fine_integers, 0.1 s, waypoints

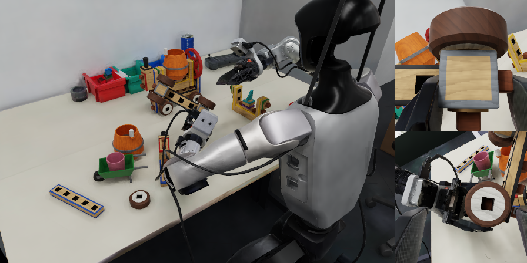R 304 20 218, 7 97 -25, 89 -17 -41, 64. L 315 90 138, 61 -77 19, -62 -61 -49, 42. Camera -325 574 625, 67 -49 -57, -59 -81 0
30440,2050,21819,-16436,-9609,-8393,6376,31485,8985,13767,13893,-11903,21814,4219

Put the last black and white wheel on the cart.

28784,-926,21797,-15340,-12482,-8353,5698,29286,6786,13563,10054,-14802,22613,0
